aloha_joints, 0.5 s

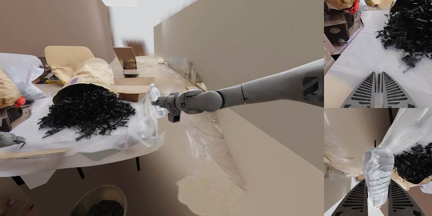R joints 55 -36 -121 -104 -68 -8 33, 738 56 167, 82 43 -37, -45 89 5, 60. L joints 45 67 -21 -70 -52 56 -9, 555 771 25, 68 29 -67, 38 -92 0, 17. Base. Camera 32 21 490, 89 1 -46, 1 -100 -1
[0.792, 1.168, -0.372, -1.221, -0.908, 0.981, -0.156, 0.14, 0.956, -0.621, -2.106, -1.822, -1.186, -0.132, 0.576, 0.50, 0.000, 0.000, 0.000]

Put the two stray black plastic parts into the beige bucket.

[0.632, 1.048, -0.351, -1.348, -0.979, 1.142, 0.205, 0.50, 0.956, -0.621, -2.106, -1.822, -1.186, -0.132, 0.576, 0.40, 0.000, 0.000, 0.001]
